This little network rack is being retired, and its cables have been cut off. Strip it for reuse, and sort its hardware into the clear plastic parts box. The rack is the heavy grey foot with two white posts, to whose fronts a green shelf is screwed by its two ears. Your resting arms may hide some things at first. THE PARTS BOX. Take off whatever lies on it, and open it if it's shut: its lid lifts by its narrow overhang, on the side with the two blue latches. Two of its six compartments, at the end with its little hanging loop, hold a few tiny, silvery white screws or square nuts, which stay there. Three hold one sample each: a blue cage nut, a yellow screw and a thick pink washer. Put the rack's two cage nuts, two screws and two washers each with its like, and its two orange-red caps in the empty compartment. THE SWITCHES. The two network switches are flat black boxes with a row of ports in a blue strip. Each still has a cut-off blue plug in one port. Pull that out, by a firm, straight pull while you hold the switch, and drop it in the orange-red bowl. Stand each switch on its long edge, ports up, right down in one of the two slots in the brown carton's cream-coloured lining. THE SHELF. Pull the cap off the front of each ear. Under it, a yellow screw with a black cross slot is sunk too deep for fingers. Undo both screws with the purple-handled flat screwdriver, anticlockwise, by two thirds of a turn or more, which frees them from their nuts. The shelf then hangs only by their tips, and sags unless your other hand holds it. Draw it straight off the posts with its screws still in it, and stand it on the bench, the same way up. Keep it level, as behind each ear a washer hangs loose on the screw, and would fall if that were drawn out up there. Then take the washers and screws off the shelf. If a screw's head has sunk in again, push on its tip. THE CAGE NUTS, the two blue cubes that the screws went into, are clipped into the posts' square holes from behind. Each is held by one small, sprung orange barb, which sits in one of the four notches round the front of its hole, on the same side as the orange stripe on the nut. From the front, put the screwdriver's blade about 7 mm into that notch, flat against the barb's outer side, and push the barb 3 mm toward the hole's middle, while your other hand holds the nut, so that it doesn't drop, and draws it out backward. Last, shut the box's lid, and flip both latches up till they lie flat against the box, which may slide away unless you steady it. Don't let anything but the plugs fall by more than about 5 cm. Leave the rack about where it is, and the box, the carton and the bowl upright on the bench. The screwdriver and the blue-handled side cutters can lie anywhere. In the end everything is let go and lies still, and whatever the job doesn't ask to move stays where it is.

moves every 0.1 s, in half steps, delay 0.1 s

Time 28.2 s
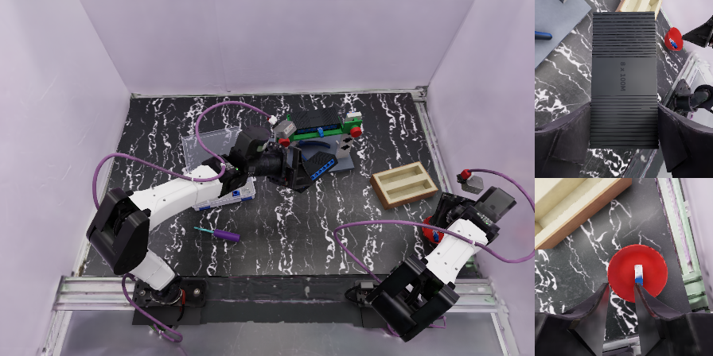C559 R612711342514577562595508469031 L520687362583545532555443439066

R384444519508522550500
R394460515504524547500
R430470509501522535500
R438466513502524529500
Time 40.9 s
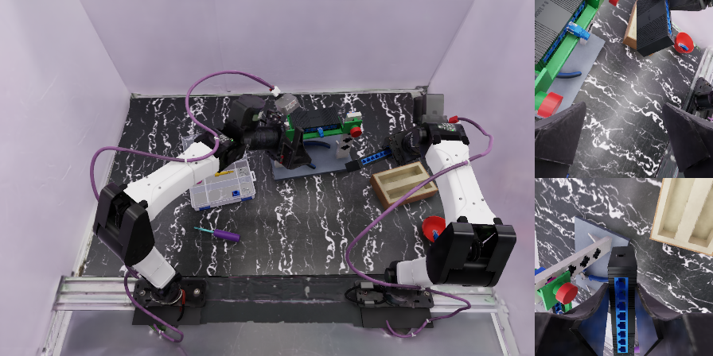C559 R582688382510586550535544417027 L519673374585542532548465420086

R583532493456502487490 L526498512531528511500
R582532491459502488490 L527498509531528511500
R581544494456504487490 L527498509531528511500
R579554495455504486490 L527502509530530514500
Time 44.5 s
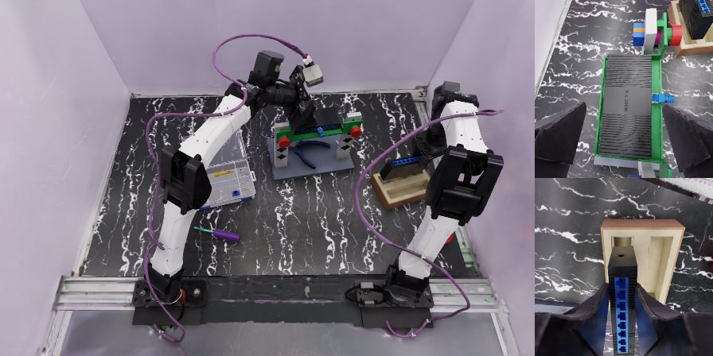C559 R611708387526596507530499405027 L529675410588543523522507403086

hold
hold
L501496502
L501494502
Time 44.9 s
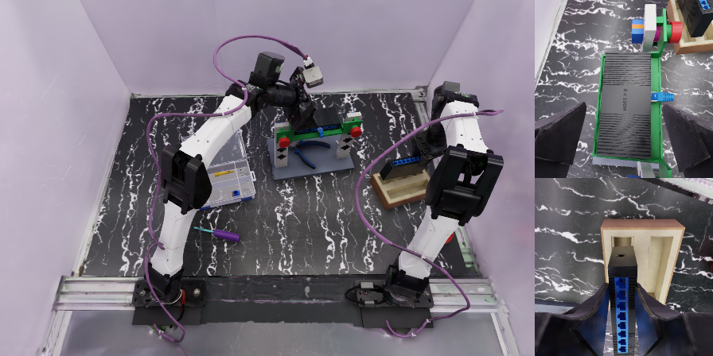C559 R611708387526596507530499405027 L529676409587544522521506402086

L501494502
L501494502
L501494502
L501494502
L501496502
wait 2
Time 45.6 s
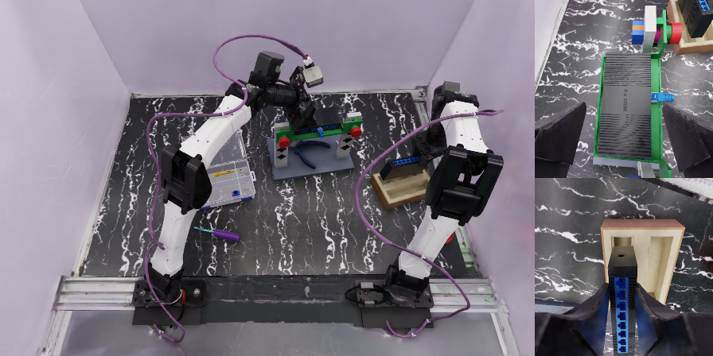C559 R611708387526596507530499405027 L529676409587543522521506402086

hold
R501500502502502499490 L500510500500498504500
R504504502 L501520497499498510500
R504508502 L501526497499498513500
R504512502 L502532496496498517500
R504518502 L500534496496498517500
R503522501 L502534492496500517500
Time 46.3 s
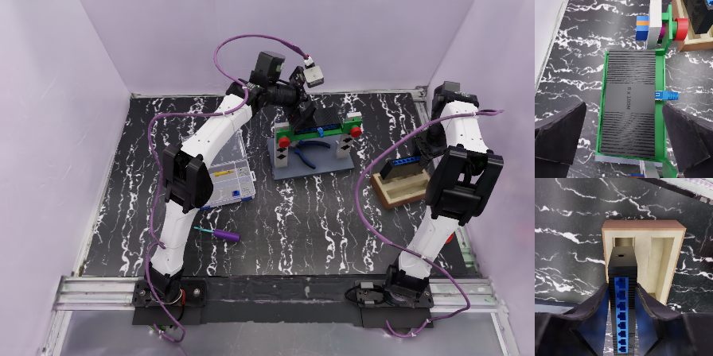C559 R611708388526596508530500405027 L529677411586546523522507403086

R507524500 L501532487496500517500
R510524501 L503526486495502515500
R515522502 L504524488497500514500
R520524502 L504524488496500512500
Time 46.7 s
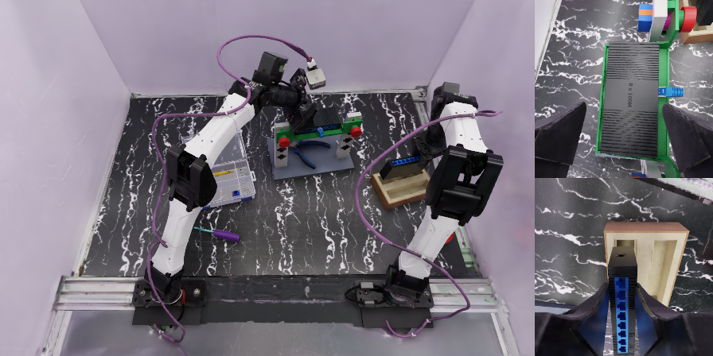C559 R611709388526596509530501405027 L529680411583551523522508403086

R516524499 L503526486496500512500
R512524497 L504524488496500512500
R506524498 L504522488496502512500
R506526498 L505522490498502511500
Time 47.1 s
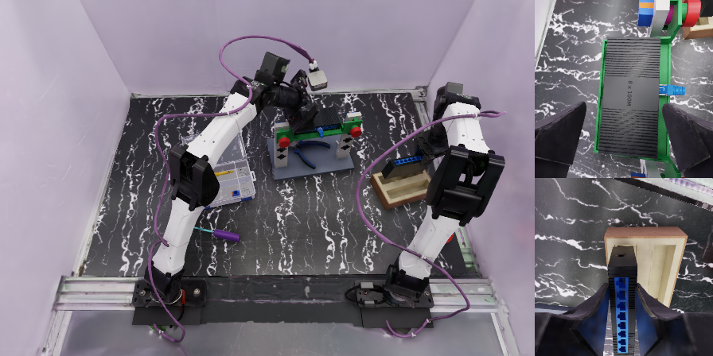C559 R613709389527596510529502404027 L528681411581554523523507403086

R505524497 L504524488496502512500
R503526498 L503526486496500512500
R505526497 L503522486498500511500
R502524496 L503524486498500511500
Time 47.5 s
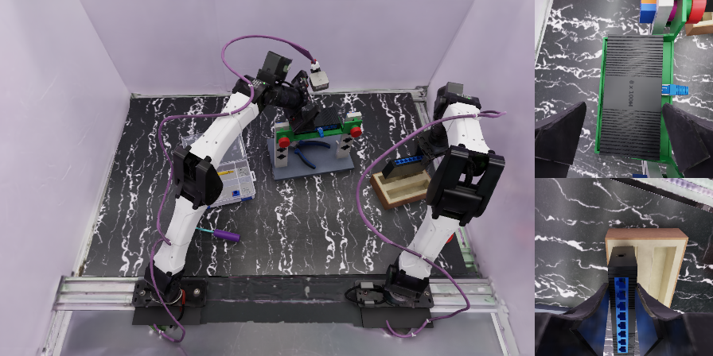C559 R613710389527596510529502404027 L528683411580556523523508403086

R502516496 L503520486496502509500
R502516496 L504520488496502509500
R502516496 L504518488497502507500
R502516496 L504516488497502507500
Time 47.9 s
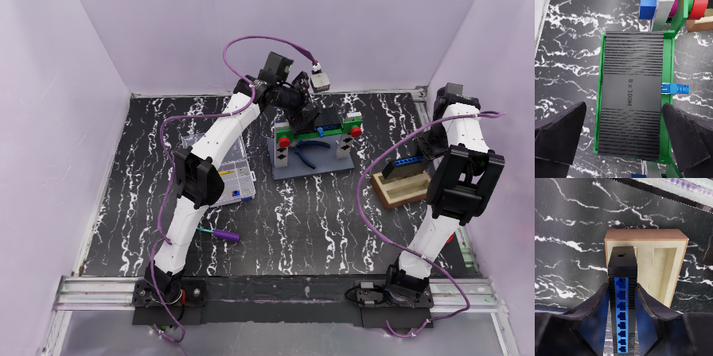C559 R613710389527596510529502404027 L528683411578558523523508403086

R501516497 L505516485497502507500
R501516497 L505514485497502507500
R501516497 L504512488
R501516497 L503510493
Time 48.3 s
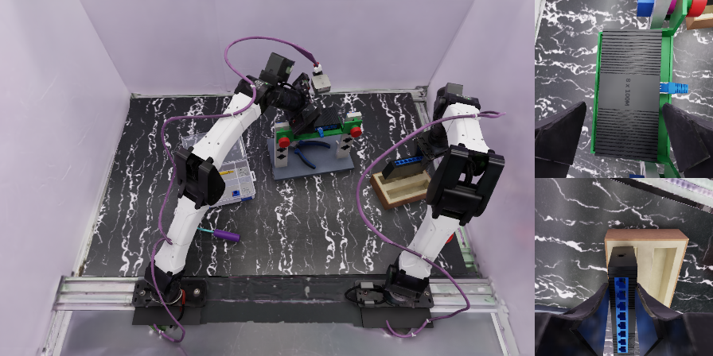C559 R613710389527596510530502404027 L529684410577559522522507403086

R501516497 L502506499
R501516497 L498504504
R501516497
R502516496 L499496503
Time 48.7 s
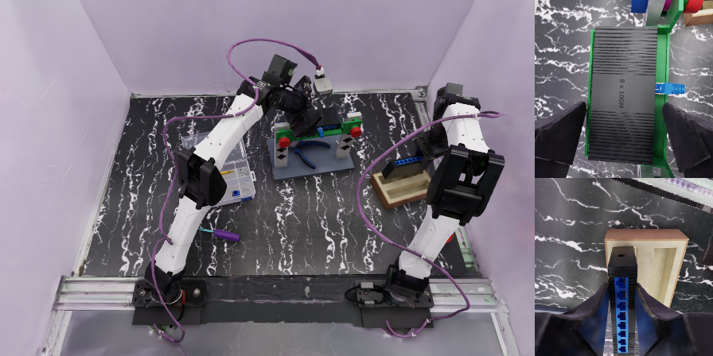C559 R613710389527596510530502404027 L529686409576561521521507403086

R502516496 L498494501
R501516497 L498494501
R502516496 L498494501
R501516497 L498494501
R501516497 L498494501
R501516497 L500494500
R501510494 L500494500501500497464
R500506493 L500496500502500499464
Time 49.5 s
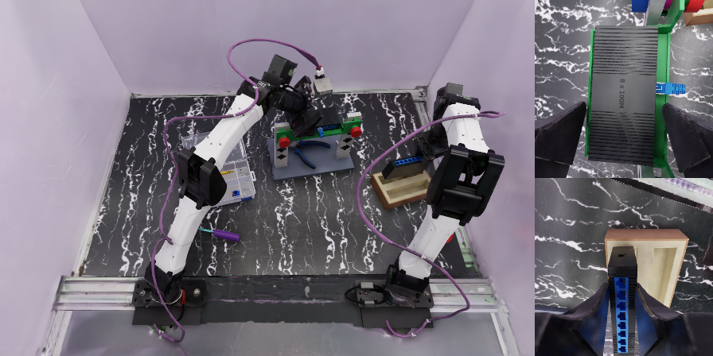C559 R613710389527596510530502404027 L529686409576561521521507403081

R500502493 L500496500502500499474
R499496491 L501496497500500500484
R496494490 L499496498500500500484
R493490488 L500496500500500500484
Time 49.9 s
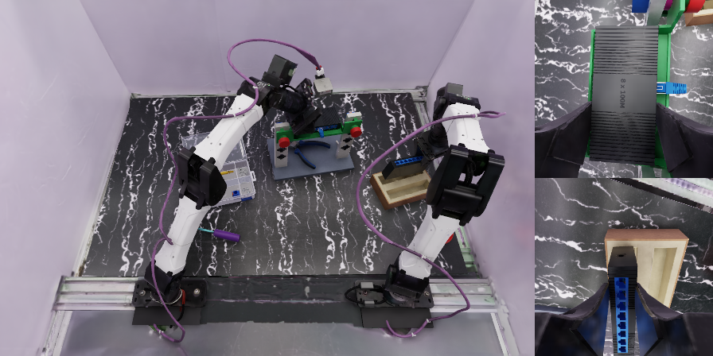C559 R613710389527596510530502404027 L529686409576561521521507403067

R489490486 L500496500
R484490486 L499496498
R484490486 L500496500
R486490485 L500496500
R486490485 L500496500
R486490485
R486490485 L502498503
R486490485 L504502502
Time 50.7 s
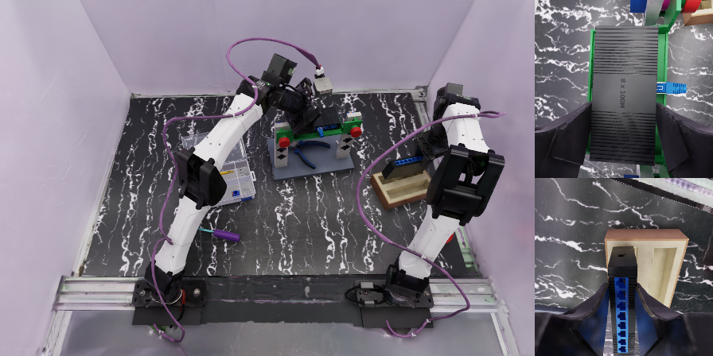C559 R613710389527596510530502404027 L529685409576561521521507403067

R487492487 L502504503
R490492488 L502506503
R491492486 L502504503
R491492486 L502504503
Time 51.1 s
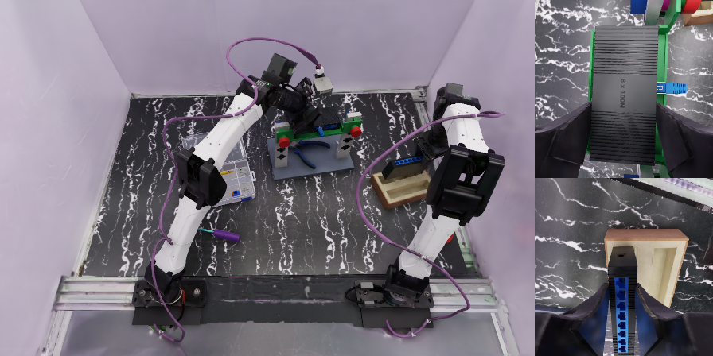C559 R613710389527596510529502404027 L529685409576561521521507403067

R491492489 L502504503
R498486504
R500486504
R503486505506500498490 L503496501
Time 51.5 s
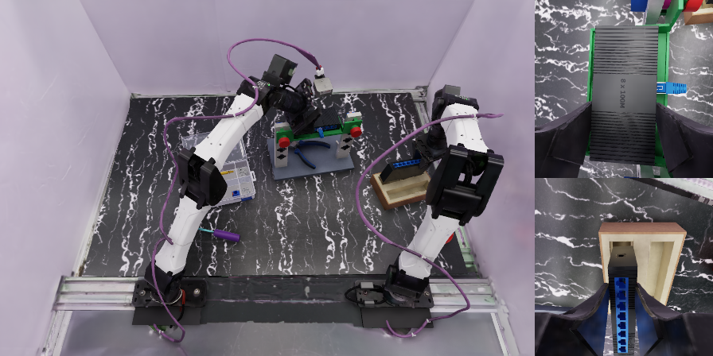C559 R611711386525597506529499404027 L529686409576561521521507402067

R504488507506500498490 L501496502
R505490508506500498490
R507496512506500498490
R507500515
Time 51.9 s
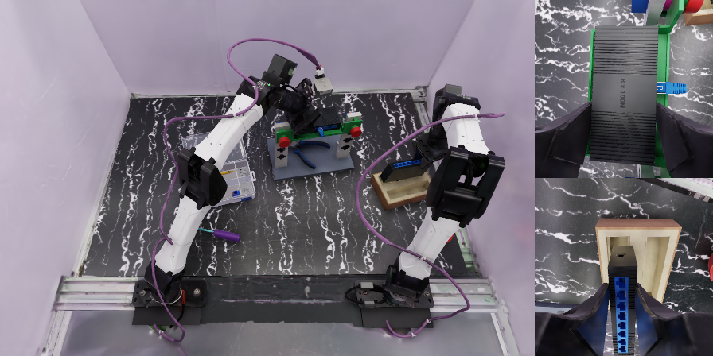C559 R611709385525597506529498404027 L529686409576561521521507403067

R507500515
R506500513
R506500513
R504500510
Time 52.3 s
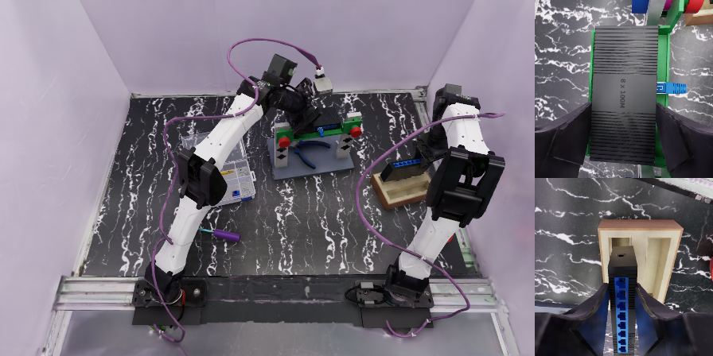C559 R611709386526596507529499404027 L529686409576561521521507403067

R502502506
R500502504
hold
hold
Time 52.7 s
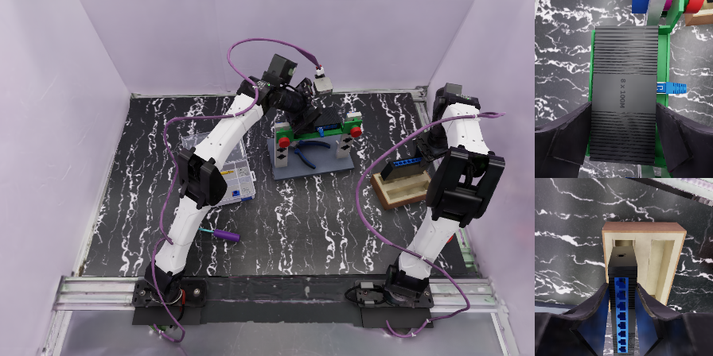C559 R612709387526596508529501404027 L529686409576561521521507403067

hold
R499502498499502498490 L501498497501500497490
R500504496499504498490 L501496497
R500508496 L501494497
R504510495 L497488495500500496490
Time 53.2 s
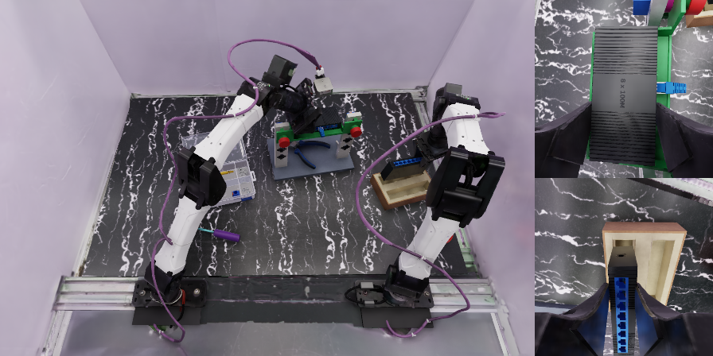C559 R612709387526596509529501404027 L530686410577560521521508403067

R503514493 L496486493
R503518493 L497484492498500494490
R502522492 L498482489498500494490
R502522492 L500480488500500493490
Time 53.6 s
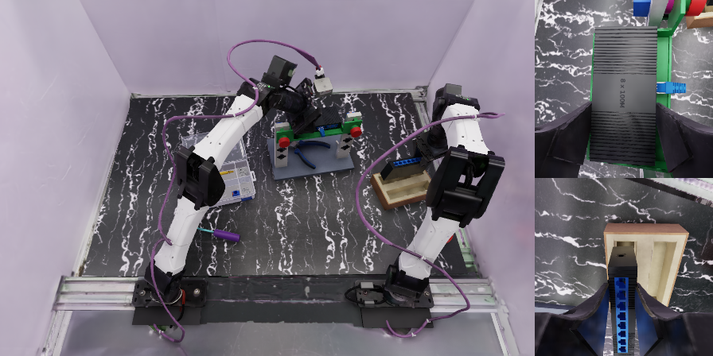C559 R612710387526596509529501404027 L530686410578559522521508403067

R502518492 L499476487499500491490
R502516492 L499474487498502489490
R502514492 L500470486497502488490
R502514492 L500464486497502488490
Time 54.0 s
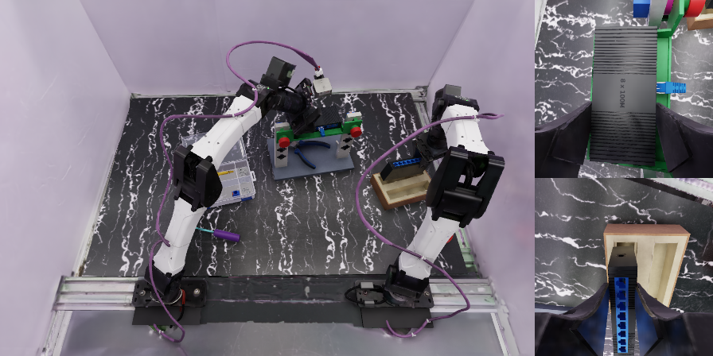C559 R612710387526596509529502404027 L530686410579557523521510403067

R502514492 L501450483499502484490
R502516492 L501434483499502479490
R502514492 L502420480502502477490
R500514493 L502410480502504477490
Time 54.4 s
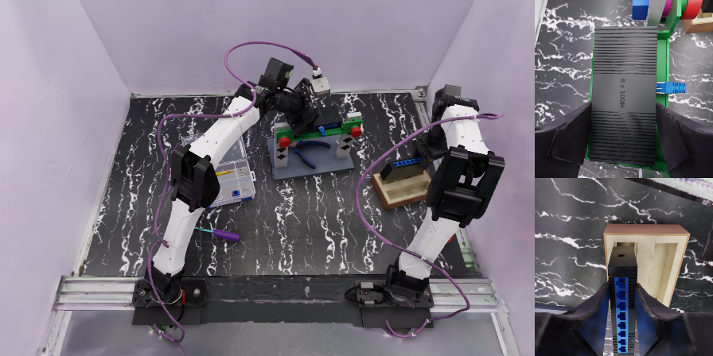C559 R612710387527596510528502404027 L530685409580555522522508403067

R500514493 L503406482505504478490
R500514493 L502414485506504480490
R502514492494502499490 L500418486505502482490
R502514492493500500490 L498422485505502485490
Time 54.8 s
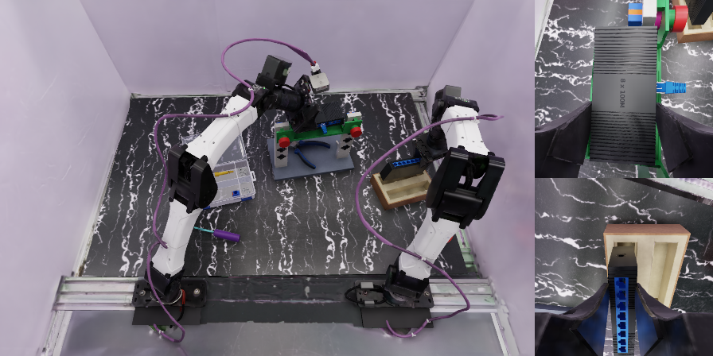C559 R612710387527596510527503404027 L531681408583551522521507402067

R502514492493500500490 L497426483503500486490
R503514493493500500490 L495424484503500486490
R502512492493500500490 L494420483505500485490
R502514492493500500490 L495418482505502485490
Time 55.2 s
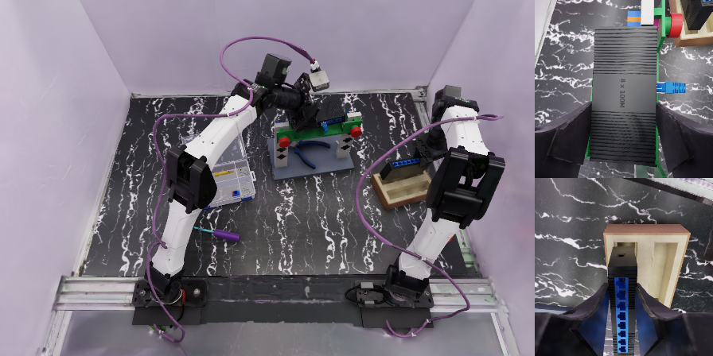C559 R612710387527596510527503404027 L531679408584550521521506402067

R502514492493500500490 L495422484506502487490
R502512492493500500490 L495430484504502488490
R500512493493500500490 L495438489505500490490
R500512493493500500490 L494440487505500490490
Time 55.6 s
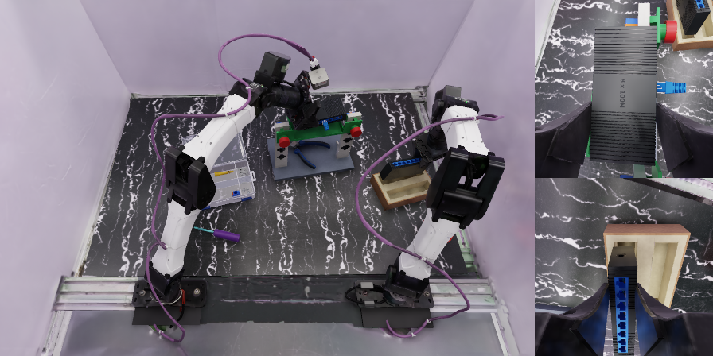C559 R612710387527596510527503404027 L531676407585548521521506402067

R500512493493500500490 L495440489505500490490
R503512493494500499490 L495440489505500490490
R503512493493500500490 L495446489504502491490
R503512493493500500490 L496460493503502493490
R503512493494500499490 L497480499
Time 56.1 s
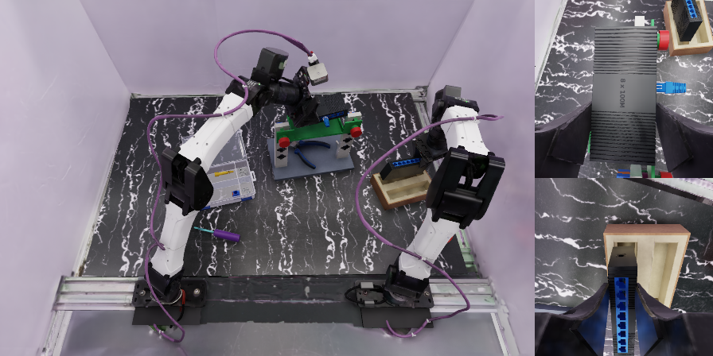C559 R612710387527596510527503404027 L531670406587544522521507403067

R503512493494500499490
R503512493493500500490 L498514504
R503512493493500500490 L498516501
R503512493493500500490 L500516500
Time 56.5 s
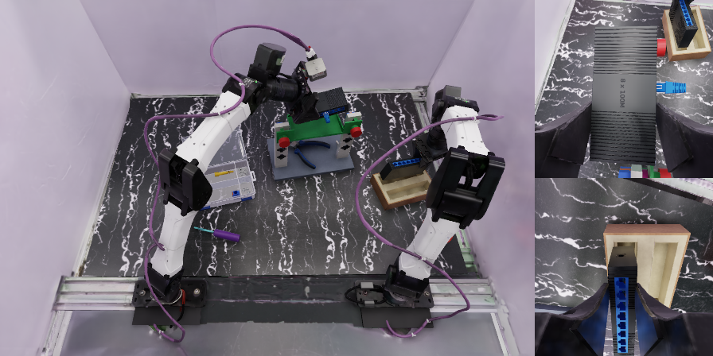C559 R612710387527596510527503404027 L530666406588542522521508403067

R501512494494500499490 L500516500
R500512493493500500490 L500516500
R500512493493500500490 L501514502
R503512493494500499490 L501512502
R503512493493500500490 L501512502
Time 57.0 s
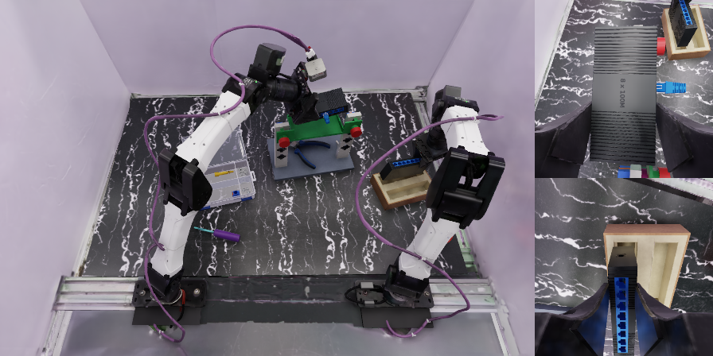C559 R612710387527596510527503404027 L530667406588543522521508402067

R503512493493500500490 L502510503
R503512493493500500490 L502510503
R502512492 L503508498
R502510492 L505508492
R502508489494500499490 L505508485
R502508489 L504508481
R502506489 L502502477
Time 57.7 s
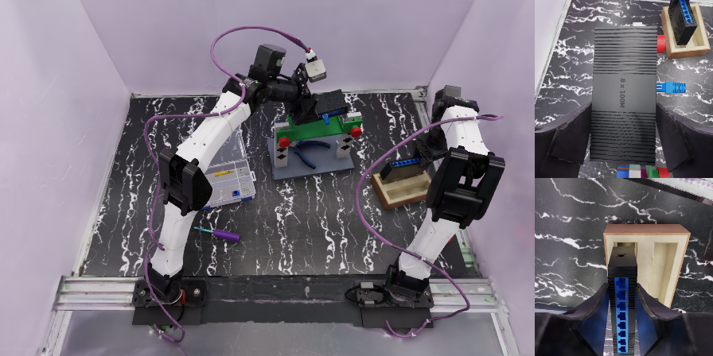C559 R612710387527596510527503404027 L530669405587544521521506402067

R501504487 L503482472
R501506487 L506460465508498495490
R501504487 L509450461512498493490
R502506489 L511450458512498493490
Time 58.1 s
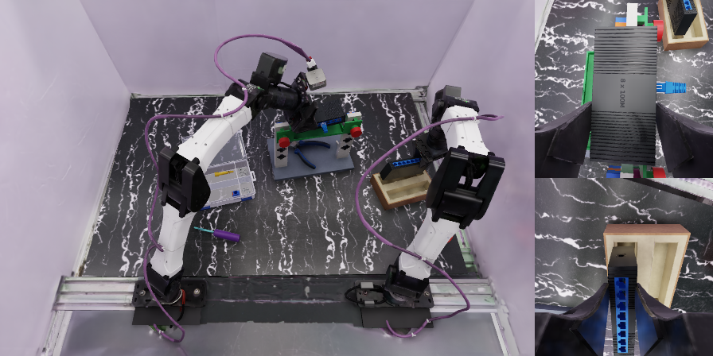C559 R612710387527596510527503404027 L530674403586547520521503402067

R501508490 L510458456510498494490
R501510490 L509464454508498495490
R499512491493500500490 L509470451508498495490
R502514492493500500490 L510470444508498495490
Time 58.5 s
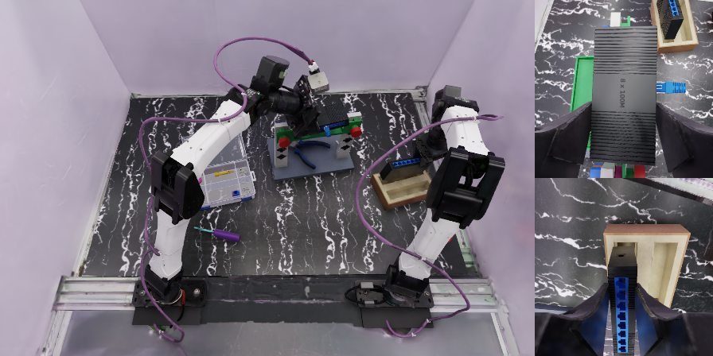C559 R612710387527596510527503404027 L531671397587546520520504402067

R500514493493500500490 L511468439508498495490
R502514492493500500490 L513464430508496495490
R500514493493500500490 L512462426508496495490
R502514492493500500490 L509470424508496495490
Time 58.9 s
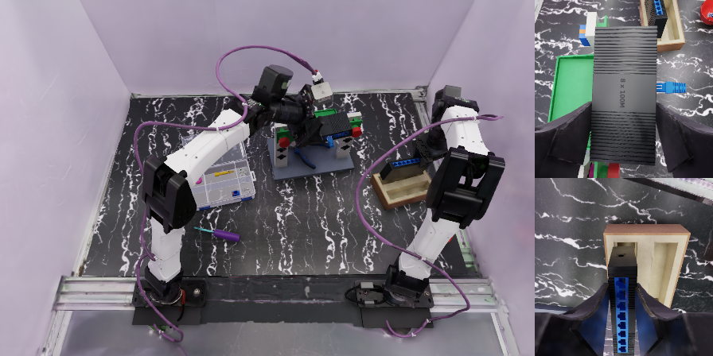C559 R612710387527596510527503404027 L532671388586546519519504402067

R502514492493500500490 L505478426507496493490
R502514492493500500490 L498492440495486492490
R502514492493500500490 L492502453482478490490
R502514492493500500490 L487510468471470488490
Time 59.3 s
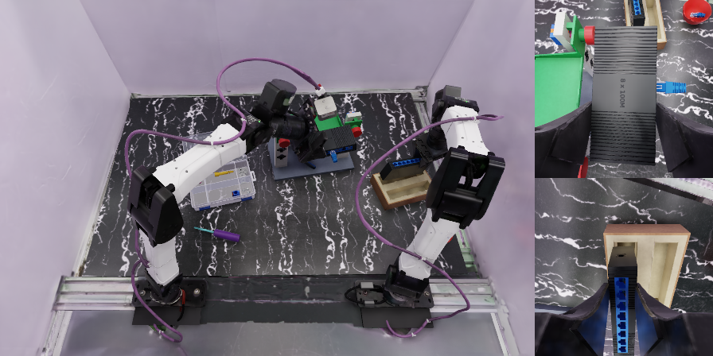C559 R612710387527596510527503404027 L532671376587546519520502402067

R502514492493500500490 L485518476465468486490
R502514492493500500490 L483520477461466487490
R500514493493500500490 L483520477460466485490
R502514492493500500490 L482516478459466483490
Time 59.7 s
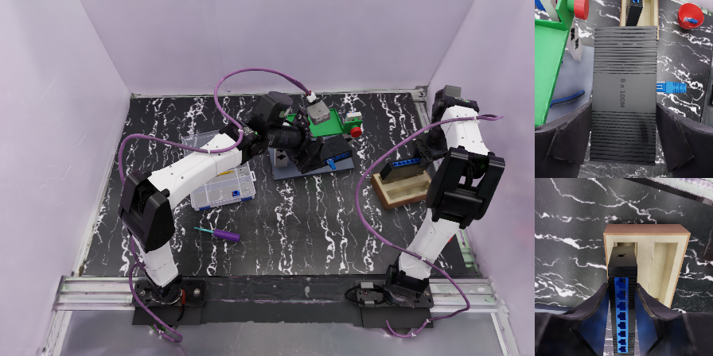C559 R612710387527596510527503404027 L530677372585549521533483407067

R502514492493500500490 L480516480460464482490
R502514492493500500490 L481514481462466484490
R500514493493500500490 L481510486467468485490
R502514492493500500490 L485504491473472487490
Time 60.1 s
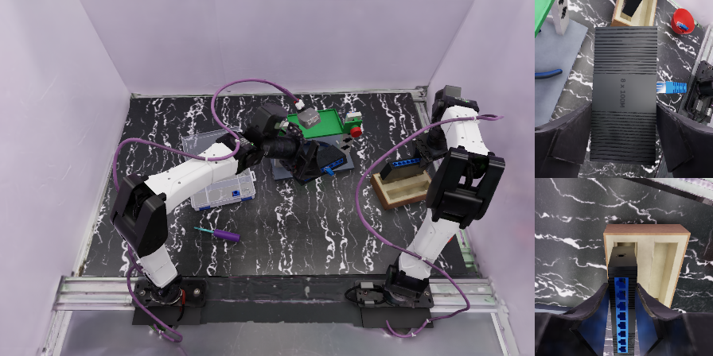C559 R612710387527596510527503404027 L527682367584550522544463418067

R502514492493500500490 L485502495478476488490
R502514492493500500490 L486500500484478489490
R500514493493500500490 L486500500486480490490
R502514492493500500490 L487502499487482491490
